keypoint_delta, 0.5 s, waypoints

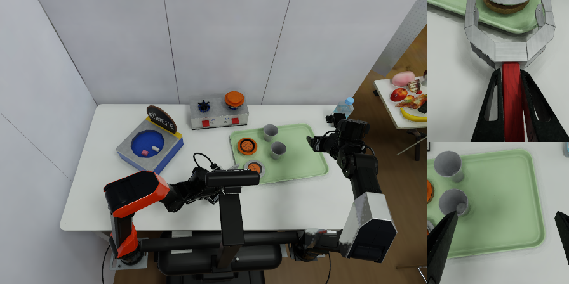R 385 728 474, -1 65 76, 100 0 1, 88. L 52 908 380, 70 56 43, 53 -1 -85, 16. Camera 955, 1 85 53, 100 -1 0

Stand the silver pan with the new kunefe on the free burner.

R500500500496500500505500500 L451515514484485545497485515
